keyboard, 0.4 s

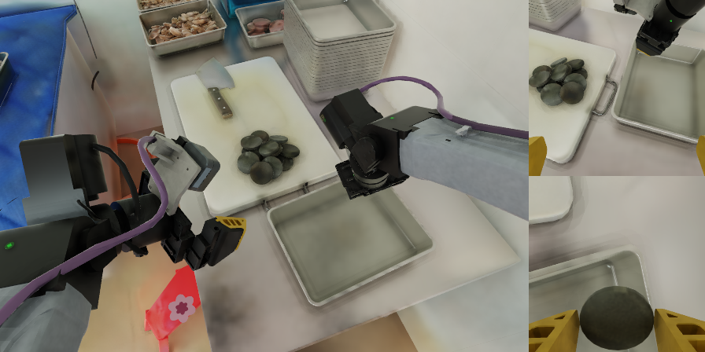R 196 499 351, 30 85 43, 90 -40 16, 44. L -71 375 229, 68 48 55, 64 -3 -77, 93. Camera 593, -1 81 58, 100 1 0

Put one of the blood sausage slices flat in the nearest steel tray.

R> f1 w1 x5
